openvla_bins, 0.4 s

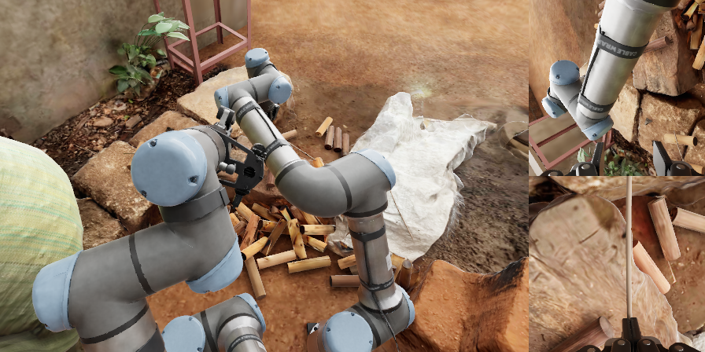R 15 -184 1191, 13 58 80, 68 -64 35, 4. L -85 -73 624, 5 -21 98, -41 89 22, 46. Camera 1100, 3 -57 -82

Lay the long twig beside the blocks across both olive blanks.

38 135 123 140 109 98 1 128 128 128 128 128 128 136
